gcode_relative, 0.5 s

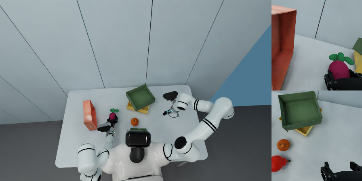R 315 -265 252, 24 4 -97, 18 -98 0, 62. L 387 175 72, 88 -4 -47, 10 -96 27, 50. Camera -153 10 1371, 52 -3 -85, -8 -100 -1

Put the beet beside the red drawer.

T2 G91 G1 X6.2 Y55.4 Z-17.8 A6.0 B13.0 C14.5 S9.3
